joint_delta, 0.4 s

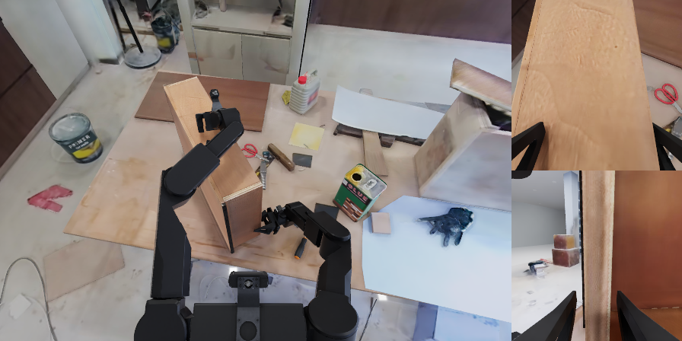R joints -56 16 84 -44 3 63 -87, 420 -15 134, -38 90 23, 92 38 0, 39. L joints 105 -1 -112 40 90 59 -68, 705 153 450, 54 46 -71, 42 -87 -24, 99. Camera -88 -12 1278, 57 -1 -82, 0 -100 1

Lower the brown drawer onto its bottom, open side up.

R501496511505502500495461 L500500500500500500500499
